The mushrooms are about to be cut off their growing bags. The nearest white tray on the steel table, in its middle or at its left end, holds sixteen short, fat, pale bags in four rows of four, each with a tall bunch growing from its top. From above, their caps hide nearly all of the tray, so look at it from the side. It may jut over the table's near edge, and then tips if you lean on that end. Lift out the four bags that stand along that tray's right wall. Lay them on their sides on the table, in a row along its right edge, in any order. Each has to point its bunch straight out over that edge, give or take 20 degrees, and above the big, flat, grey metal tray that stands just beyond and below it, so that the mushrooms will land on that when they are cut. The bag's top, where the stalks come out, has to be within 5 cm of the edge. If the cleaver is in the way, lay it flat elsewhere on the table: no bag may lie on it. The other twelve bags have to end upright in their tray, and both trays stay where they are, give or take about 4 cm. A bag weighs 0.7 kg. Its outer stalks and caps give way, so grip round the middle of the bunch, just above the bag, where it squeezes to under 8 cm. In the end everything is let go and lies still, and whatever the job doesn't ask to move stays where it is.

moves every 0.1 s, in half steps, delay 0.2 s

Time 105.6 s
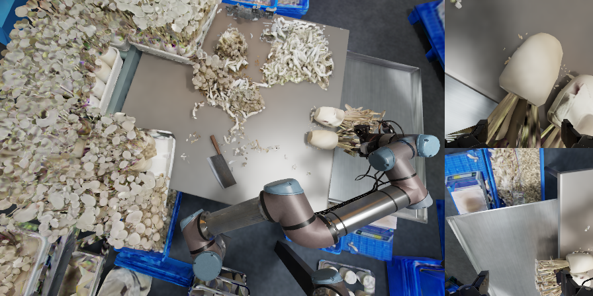C579 R674651191520587545408501539087 L659726302485595529468468589088

L477460506510436481500
L477460506510436481500
L482468504509450485500
L486476503505466489500
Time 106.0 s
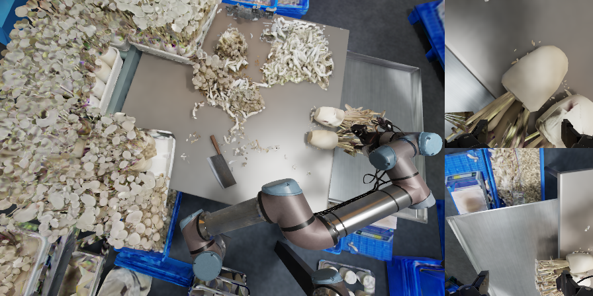C579 R674651191520587545408501539087 L657722303485595529443468576088

L490484501503480494500
L494490501502490498500
L496492500
L496494500
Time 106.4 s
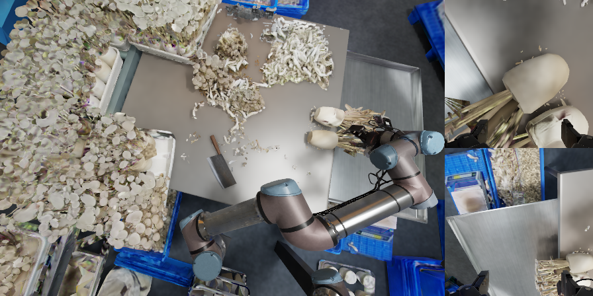C579 R674651191520587545408501539087 L655719303485595529429470564088

L498494502
L498494502
L500496502
L500496500
